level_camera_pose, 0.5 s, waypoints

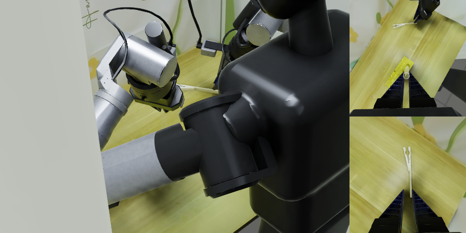R 119 1153 1248, -48 87 15, 21 -6 98, 23. L -28 978 973, 15 88 44, 95 0 -32, 14. Camera 1198, 0 72 70, 100 0 0
R530788562452587515521494598023 L493745493515588544595500468014

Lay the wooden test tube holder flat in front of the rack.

R528792564452587515521495598023 L494745495515588545595500468000
